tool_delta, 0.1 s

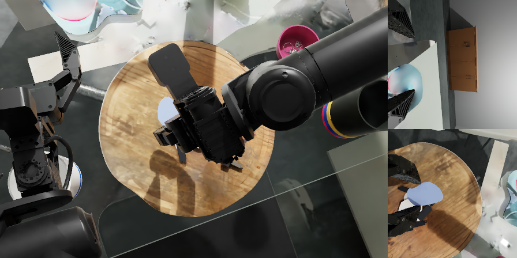R 83 762 107, -10 98 16, 84 0 54, 45. L -177 648 238, -21 24 95, 98 1 21, 95. Camera 867, 15 98 12, 99 -15 0

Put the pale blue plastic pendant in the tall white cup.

R502500498500500499493
